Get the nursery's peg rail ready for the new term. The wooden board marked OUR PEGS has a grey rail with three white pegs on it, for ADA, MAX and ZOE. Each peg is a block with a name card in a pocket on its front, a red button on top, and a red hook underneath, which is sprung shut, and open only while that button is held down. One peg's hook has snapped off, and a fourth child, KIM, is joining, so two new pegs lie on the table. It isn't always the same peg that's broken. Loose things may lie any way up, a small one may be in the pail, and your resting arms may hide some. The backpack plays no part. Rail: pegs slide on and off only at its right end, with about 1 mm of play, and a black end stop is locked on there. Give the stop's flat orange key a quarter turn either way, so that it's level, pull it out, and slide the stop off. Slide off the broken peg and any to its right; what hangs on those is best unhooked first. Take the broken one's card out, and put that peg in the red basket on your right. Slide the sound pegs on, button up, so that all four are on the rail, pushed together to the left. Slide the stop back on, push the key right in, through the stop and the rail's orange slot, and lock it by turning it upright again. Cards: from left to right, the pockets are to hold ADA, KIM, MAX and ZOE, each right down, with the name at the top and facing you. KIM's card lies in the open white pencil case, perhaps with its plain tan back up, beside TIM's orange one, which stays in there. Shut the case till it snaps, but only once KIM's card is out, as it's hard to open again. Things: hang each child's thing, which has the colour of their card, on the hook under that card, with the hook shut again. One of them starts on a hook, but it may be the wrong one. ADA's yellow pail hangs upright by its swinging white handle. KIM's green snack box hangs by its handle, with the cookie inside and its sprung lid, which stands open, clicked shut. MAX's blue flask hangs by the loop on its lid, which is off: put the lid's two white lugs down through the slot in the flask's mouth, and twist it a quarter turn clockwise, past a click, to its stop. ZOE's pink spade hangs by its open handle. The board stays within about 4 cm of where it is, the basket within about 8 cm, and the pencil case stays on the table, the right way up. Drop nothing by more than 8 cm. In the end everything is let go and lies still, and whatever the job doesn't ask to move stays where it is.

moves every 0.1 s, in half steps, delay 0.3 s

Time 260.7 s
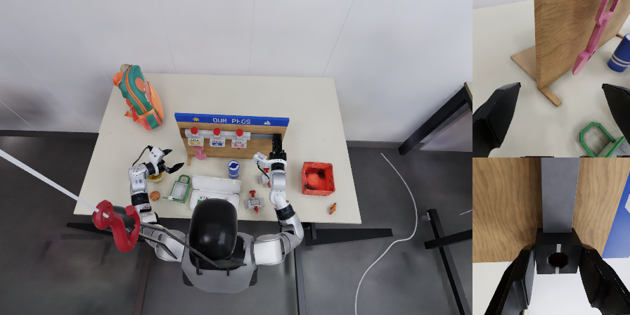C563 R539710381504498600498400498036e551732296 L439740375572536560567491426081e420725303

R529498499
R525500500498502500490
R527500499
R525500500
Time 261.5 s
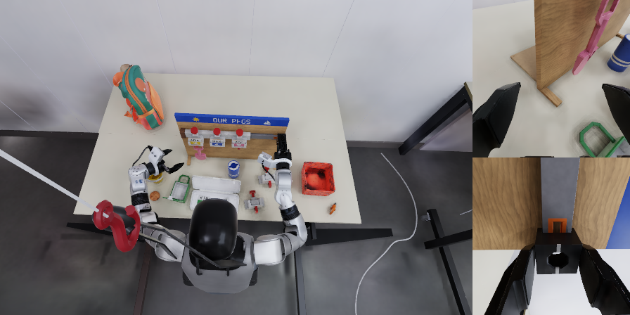C563 R543710381503500600499400500036e554730295 L439740375572536560567491426081e420725303

R529498499
R521500499
R521500499
R511498499
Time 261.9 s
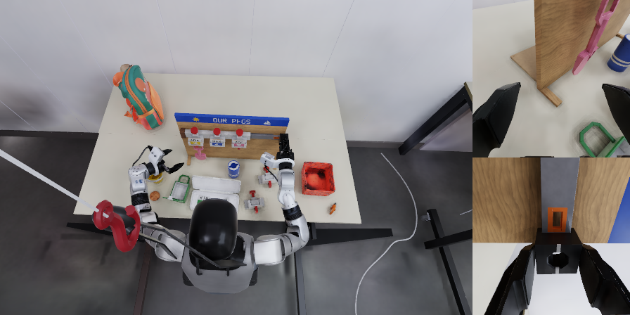C563 R545710381502501600498400501036e555729294 L439740375571536560567491426081e420725303

R510498501
R508498500
R508498500
R506498500
R504500499
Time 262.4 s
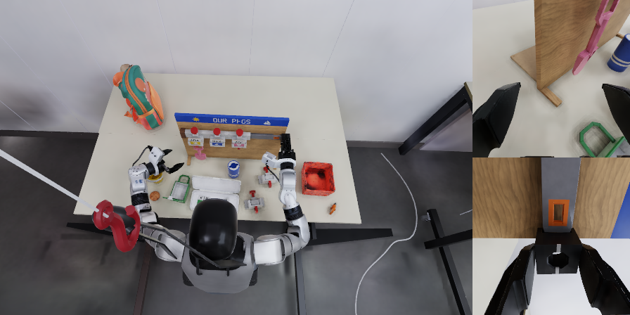C563 R547710381504501600499400501036e555729294 L439740375571536560567491426081e420725303

hold
hold
hold
hold
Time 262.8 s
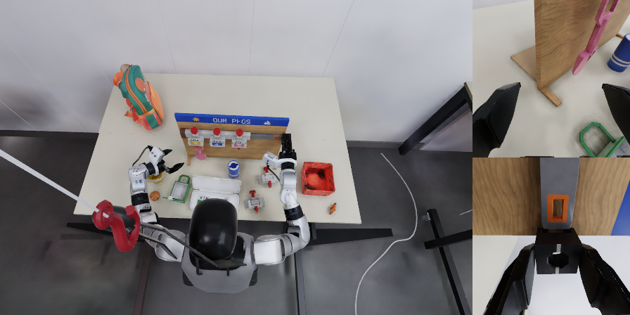C563 R548710381505501600499400501036e556729293 L439740375571536560567491426081e420725303

R521500483
R540502465498500500490
R534516447491498502490
R515522440485496502490
R504534435481496503490
R498516458489498501490
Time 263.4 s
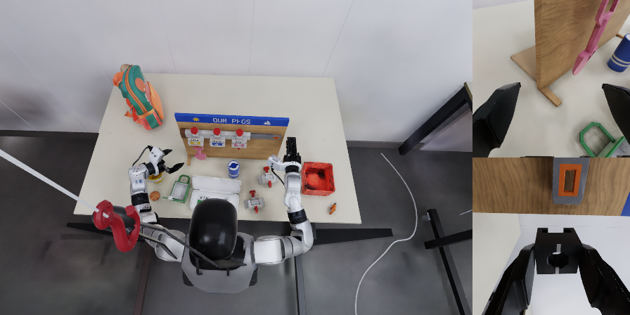C563 R554712377507504600498400504036e558729289 L439740375571536560567491426081e420725303

R498522460485498502490
R500536452477498502490
R504550443470498503490
R503546441470498503490
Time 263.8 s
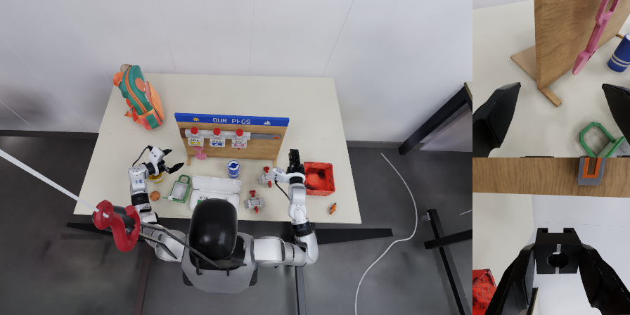C563 R555718368506514599499401514036e560729278 L439740375571536560567491426081e420725303

R503546441468498502490
R501540447471498501490
R503542447467500502490
R507548442462500503490
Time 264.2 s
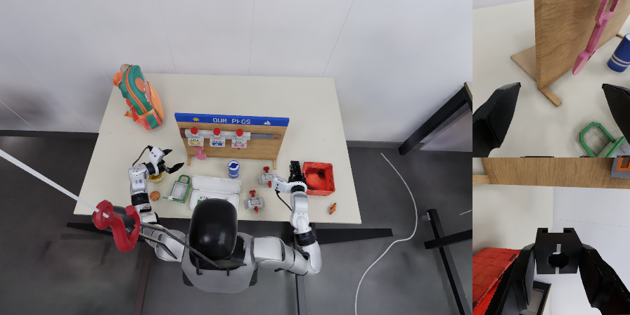C563 R557728357506534594501406534036e562726269 L439740375571536560567491426081e420725303

R505536458470500503490
R505532458470498503490
R505538454464498503490
R509548440454500503490
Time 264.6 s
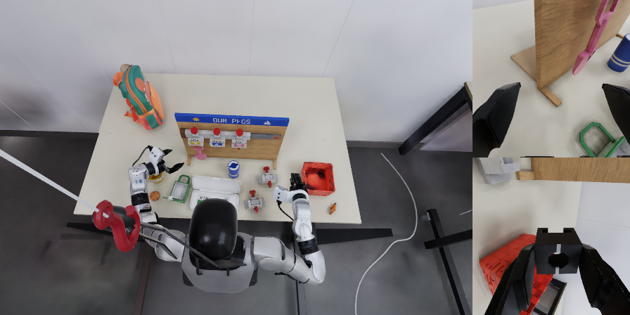C563 R558735349506550586502414550036e563723263 L439740375571536560567491426081e420725303

R509548440452500502490
R511548439451500504490
R513548439451502504490
R515548440451504504490
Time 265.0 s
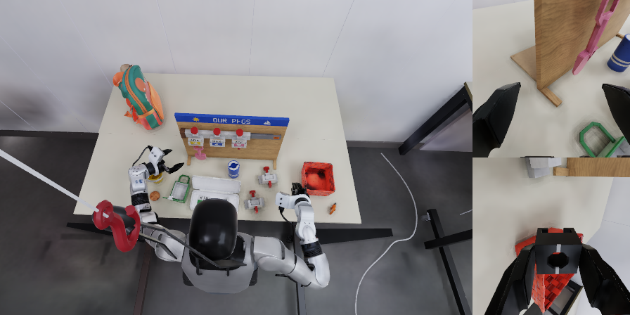C563 R560742339505571571502429571036e564719261 L439740375571536560567491426081e420725303

R515546442451502504490
R518540447450504504490
R518534453450504504490
R515528458449504506490
